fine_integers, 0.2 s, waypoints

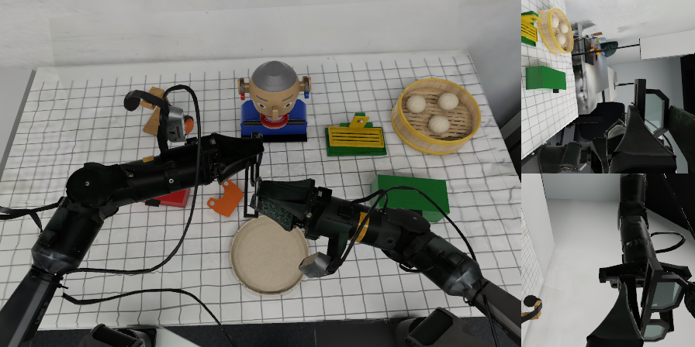R 192 7 392, 25 95 21, -10 -19 98, 58. L 259 20 411, 31 -94 -15, -12 -20 97, 31. Camera 4 3 857, 44 1 -90, -3 -100 -3
19150,717,39154,1919,18288,22549,5757,25925,2015,41071,17346,1193,3682,3125

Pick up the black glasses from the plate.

19074,758,39442,1850,18223,22551,5796,25927,2014,41067,17347,1193,3681,2452
